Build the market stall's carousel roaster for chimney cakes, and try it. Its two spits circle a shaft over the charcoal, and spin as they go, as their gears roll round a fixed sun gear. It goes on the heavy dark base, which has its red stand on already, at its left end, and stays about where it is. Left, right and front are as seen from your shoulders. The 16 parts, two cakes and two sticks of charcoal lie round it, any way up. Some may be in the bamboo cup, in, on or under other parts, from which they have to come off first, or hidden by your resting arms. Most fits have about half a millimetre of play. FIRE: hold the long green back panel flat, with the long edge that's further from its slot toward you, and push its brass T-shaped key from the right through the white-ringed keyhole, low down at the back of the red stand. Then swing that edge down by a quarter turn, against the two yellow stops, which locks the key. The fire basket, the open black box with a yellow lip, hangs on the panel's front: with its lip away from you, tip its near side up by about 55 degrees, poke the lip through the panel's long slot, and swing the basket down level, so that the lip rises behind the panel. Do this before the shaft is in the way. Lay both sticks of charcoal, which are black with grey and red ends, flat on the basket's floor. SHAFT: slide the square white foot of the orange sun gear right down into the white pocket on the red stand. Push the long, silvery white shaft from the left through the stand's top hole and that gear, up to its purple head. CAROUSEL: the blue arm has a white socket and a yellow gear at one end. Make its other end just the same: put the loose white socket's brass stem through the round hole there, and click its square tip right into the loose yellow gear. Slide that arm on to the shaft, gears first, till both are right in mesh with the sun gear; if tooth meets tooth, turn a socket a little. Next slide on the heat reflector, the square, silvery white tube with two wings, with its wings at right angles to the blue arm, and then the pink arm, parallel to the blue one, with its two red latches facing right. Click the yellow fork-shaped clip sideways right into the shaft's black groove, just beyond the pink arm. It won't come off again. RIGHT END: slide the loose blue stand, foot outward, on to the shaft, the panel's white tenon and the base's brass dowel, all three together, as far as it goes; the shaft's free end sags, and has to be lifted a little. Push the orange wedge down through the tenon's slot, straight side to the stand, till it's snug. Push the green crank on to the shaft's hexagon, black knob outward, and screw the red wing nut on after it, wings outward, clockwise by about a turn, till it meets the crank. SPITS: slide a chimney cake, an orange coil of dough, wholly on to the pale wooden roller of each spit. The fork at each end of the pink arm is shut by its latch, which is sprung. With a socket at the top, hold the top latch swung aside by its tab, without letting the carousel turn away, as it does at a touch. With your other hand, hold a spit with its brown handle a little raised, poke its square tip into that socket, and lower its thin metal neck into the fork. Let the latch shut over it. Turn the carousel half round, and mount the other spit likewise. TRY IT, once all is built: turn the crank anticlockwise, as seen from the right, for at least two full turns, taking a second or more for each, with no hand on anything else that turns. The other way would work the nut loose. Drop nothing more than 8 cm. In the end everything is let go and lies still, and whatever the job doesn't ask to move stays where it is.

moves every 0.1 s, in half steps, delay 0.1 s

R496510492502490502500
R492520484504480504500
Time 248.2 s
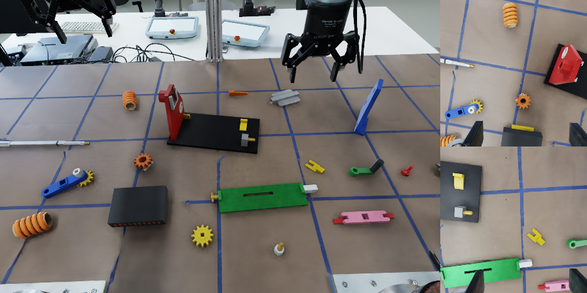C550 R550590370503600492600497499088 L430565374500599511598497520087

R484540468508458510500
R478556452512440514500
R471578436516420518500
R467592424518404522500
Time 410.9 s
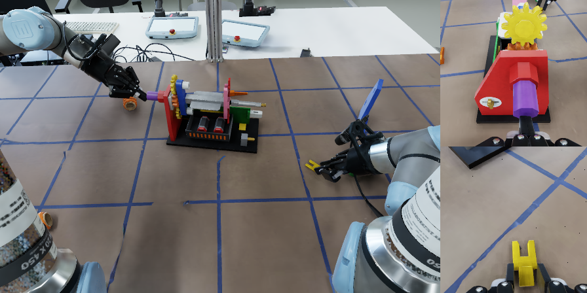C550 R568651355460581542572500569021 L442620397573567488484500401000

R500500502500500500485
R500500500500500500485
R500500500500500500485
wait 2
R500482500
R500462500
R498436502498502502490
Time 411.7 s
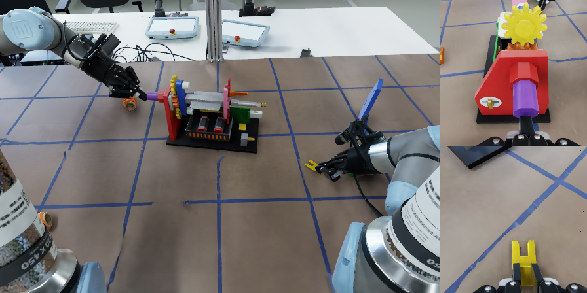C550 R568651355460581542572500569015 L442620397573567488484500401000

R494416504496506504490
R480404510486518512490
R466400518476530522490
R446388528460548534490
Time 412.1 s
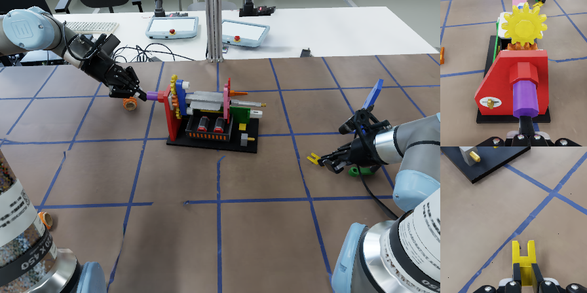C550 R568642356459581541574503567015 L442620397573567488484500401000

R428378537448564546490
R416368545438576554490
R406362549432584559490
R400362551428586561490
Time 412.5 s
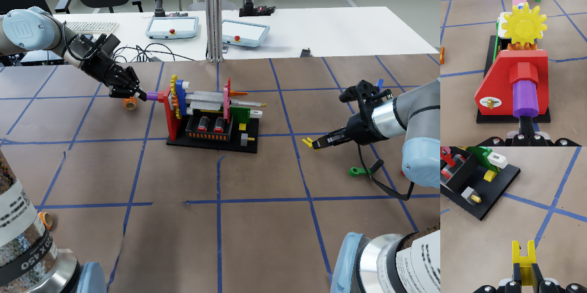C550 R560628360454582536585528545015 L442620397573567488484500401000

R398366551426588561490
R398378553424588559490
R396388553422588557490
R396406553418588555490
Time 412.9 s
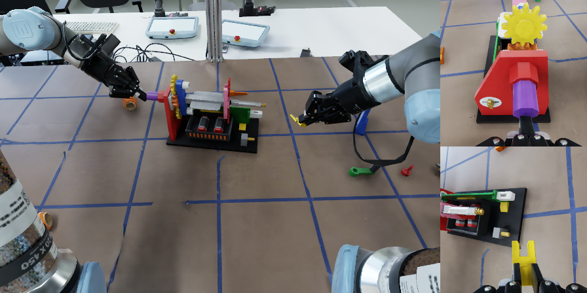C550 R548613367446579529582557500015 L442620397573567488484500401000

R396418555414588553490
R398436555410586551490
R398448555408584551490
R398466555406582549490
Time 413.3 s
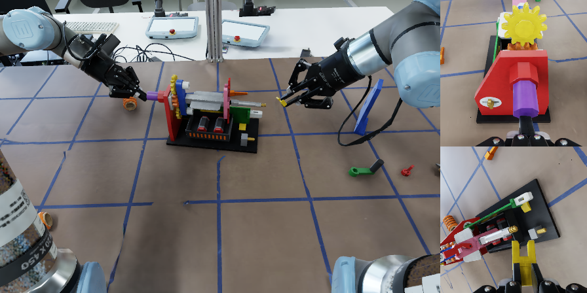C550 R536602373438575524559564451015 L442620397573567488484500401000

R398478557404580549490
R398486555404578547490
R400492555404576545490
R408496551412568541490
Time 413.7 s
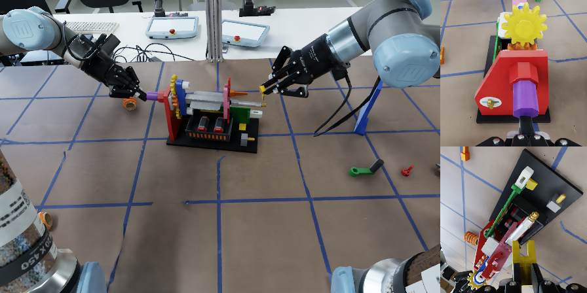C550 R524599380430569518523546414015 L442620397573567488484500401000

R416500547420562537490
R428510539436548529490
R436518531452536524490
R448526522468524516490
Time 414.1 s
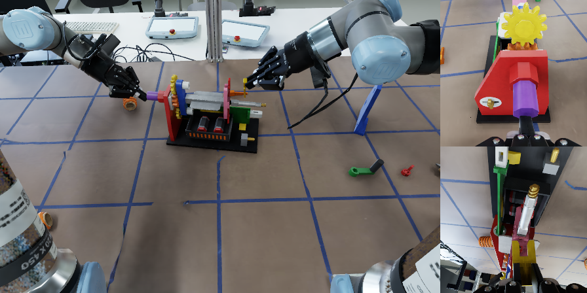C550 R514599386424563514494515401015 L442620397573567488484500401000

R458530514482514510490
R472524508490508504490
R482518504496504502490
R490512502
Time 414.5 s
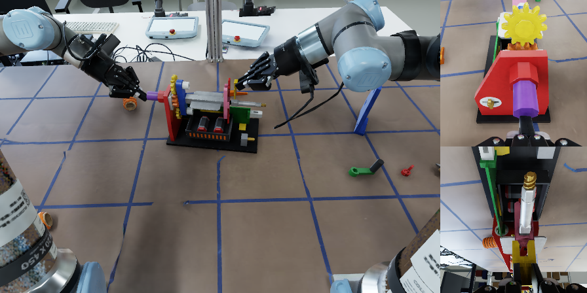C550 R509602388422561514486505401015 L442620397573567488484500401000

R494508500
R498504500
hold
hold
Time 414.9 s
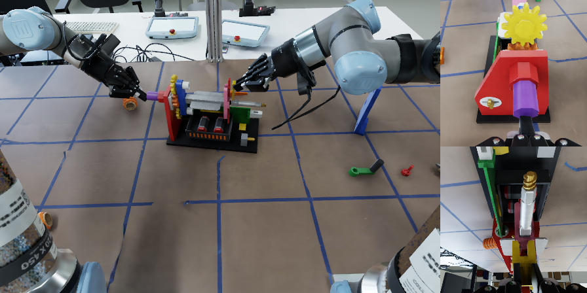C550 R508603388422560515485504401015 L442620397573567488484500401000

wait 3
R496504498500498506490
R492508496500498512490
R490510498500498512490
R490512500500498510490
R492508500500498506490
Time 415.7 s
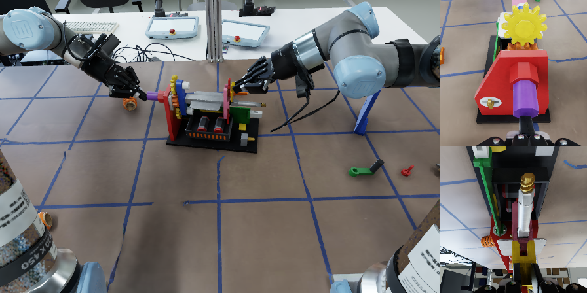C550 R507604388420558514485503401015 L442620397573567488484500401000

R494506500
R498502500
R498502500
hold
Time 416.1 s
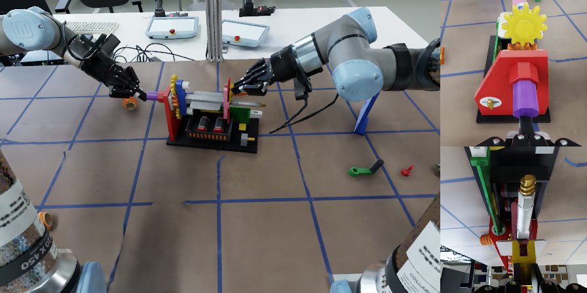C550 R506605388418556513486503401015 L442620397573567488484500401000

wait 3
R500502500
R500506500
R500508500
R500510500498500498490
R500508500
R500506500
R500504500
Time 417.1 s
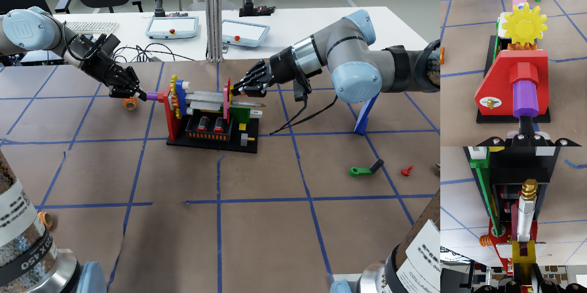C550 R506606388419557513486503401015 L442620397573567488484500401000

hold
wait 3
R500504502
R500510502
R500516502
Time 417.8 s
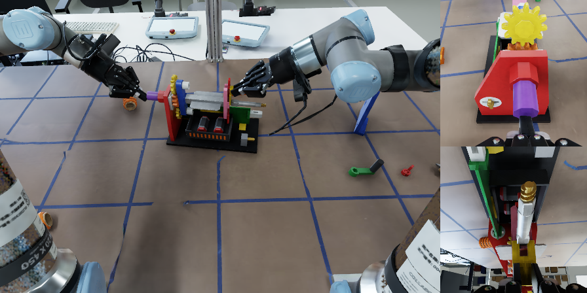C550 R506607388419557512486502401015 L442620397573567488484500401000

R500520502
R500522500
R500522498
R500522498
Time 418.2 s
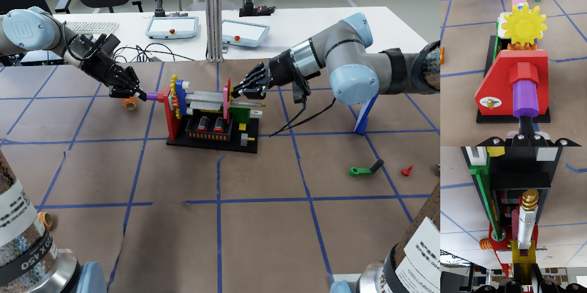C550 R506609388419557513486502401015 L442620397573567488484500401000

R500520498
R500516498
R500510500
R500506500
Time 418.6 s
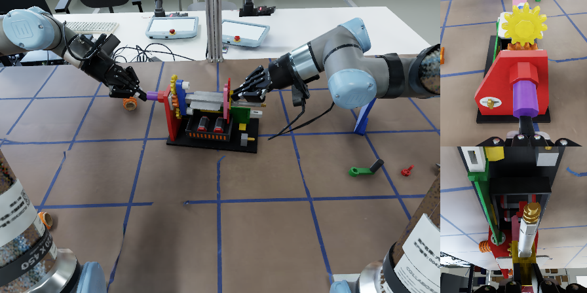C550 R506611388419557513486502401015 L442620397573567488484500401000

R500504498
hold
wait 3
R500502498500500500514
R500502498500500500514
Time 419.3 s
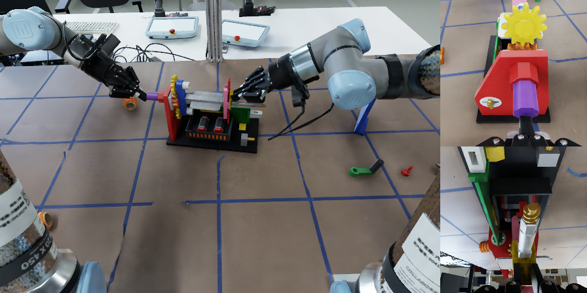C550 R506611388419557513486502401015 L442620397573567488484500401000

R500502498500500500514
R500502498500500500514
R500502498500500500509
hold
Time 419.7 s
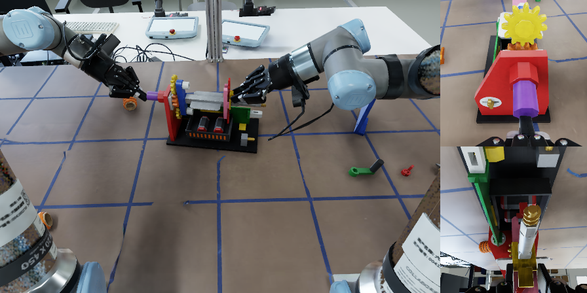C550 R506612388419557513486502401029 L442620397573567488484500401000

R516490496
R532478494
R558460490
R578446489502498498500
R596452489508494486511
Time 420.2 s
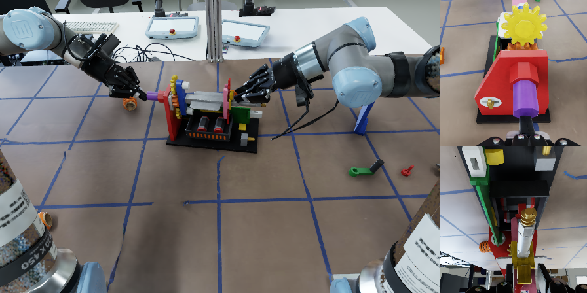C550 R509610388419557513486502401029 L442620397573567488484500401000

R608462489514488472511
R628480491526478450511
R644498491535468432511
R660510491541462416500
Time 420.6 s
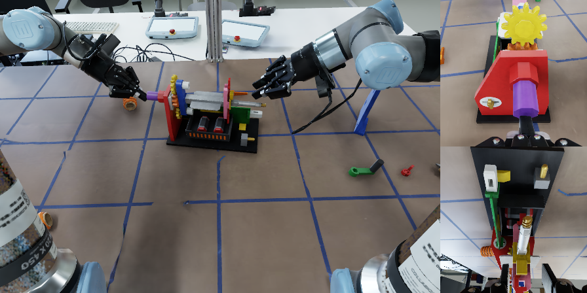C550 R522606386425565512491509401039 L442620397573567488484500401000

R670516493545458406500
R678518493547456400500
R682518495549454398500
R684518497551454396500
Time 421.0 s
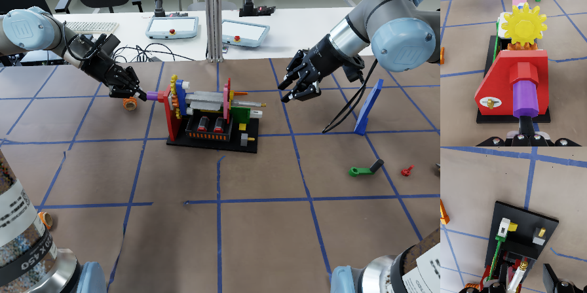C550 R541608385451586516514525404040 L442620397573567488484500401000

R684518495549454396500
R684518495549454394500
R682516495549454394500
R680514495549456394500
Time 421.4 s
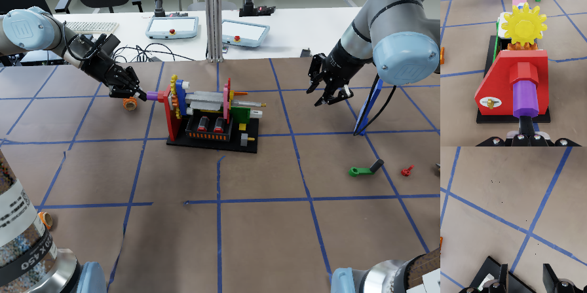C550 R563612385487595529545532417040 L442620397573567488484500401000

R678514495549456396500
R670512493547458400500
R662510493545460404500
R636510491537466418500
